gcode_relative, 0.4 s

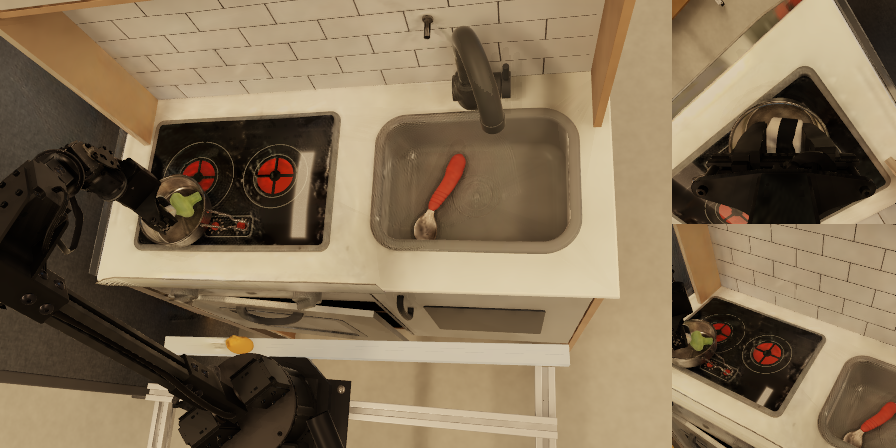R 229 197 113, 0 -1 -100, 63 78 -1, 30. Camera -3 -250 767, 30 28 -91, 8 -96 -27

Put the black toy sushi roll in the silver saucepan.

G91 G1 X0.5 Y0.4 Z-5.7 A-0.1 B-0.5 C0.0 S45.1
